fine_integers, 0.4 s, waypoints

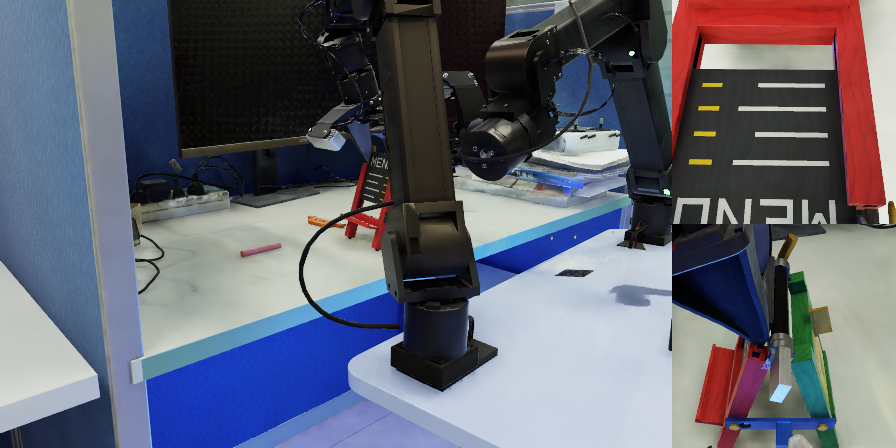R 184 70 155, 92 -19 -35, -19 -98 1, 26. L 307 52 148, -10 -35 -93, 98 -21 -3, 73. Camera -294 702 267, 71 -65 -26, -68 -74 0
18435,6973,15549,24743,-2324,17151,2605,30735,5215,14757,22479,18297,-4415,7327

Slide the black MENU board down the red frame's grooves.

18433,6987,15523,24748,-2316,17150,2612,30642,5203,14942,22477,18167,-4456,3271
